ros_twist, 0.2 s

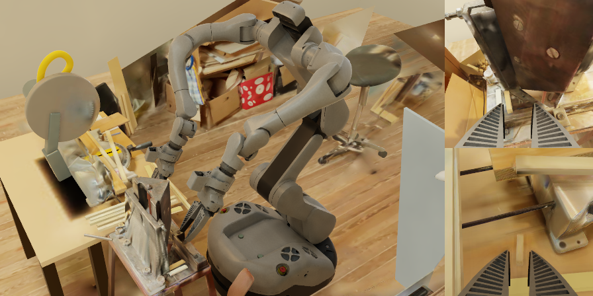R 588 -150 21, 46 -14 -88, -29 -96 0, 29. L 684 341 230, 62 -2 -78, -17 -98 -12, 43. Base. Camera 1202 1328 1320, -46 -69 -56, -83 55 0

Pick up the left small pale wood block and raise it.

right_twist: {linear: {x: -0.004, y: 0.001, z: -0.004}, angular: {x: 0.04, y: 0.03, z: 0.00}}
right_gripper: {position: 0.005}
left_twist: {linear: {x: 0.000, y: 0.000, z: 0.000}, angular: {x: 0.00, y: 0.00, z: 0.00}}
left_gripper: {position: 0.045}
cmd_vel: {linear: {x: 0.000, y: 0.000}, angular: {z: 0.00}}
